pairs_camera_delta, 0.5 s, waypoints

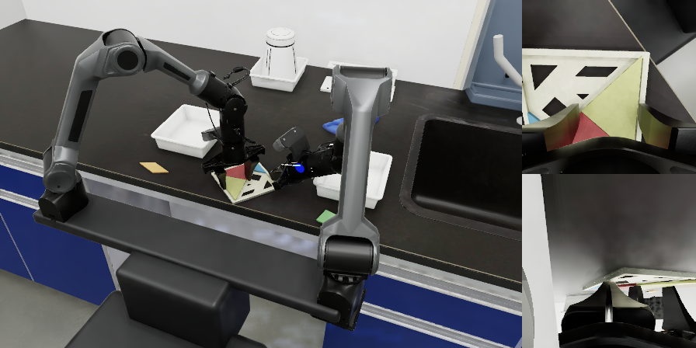R 36 2 1137, -68 18 71, -58 46 -67, 0. L -64 14 1127, 0 79 62, -87 30 -38, 64. Camera 730, 0 -78 -62

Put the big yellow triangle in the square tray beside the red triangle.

R: position x=+2 y=+4 z=+2 rotation rx=-0.6 ry=+0.4 rz=-0.7 | L: position x=+0 y=-6 z=-4 rotation rx=+0.0 ry=-0.1 rz=-0.1 grip=-1
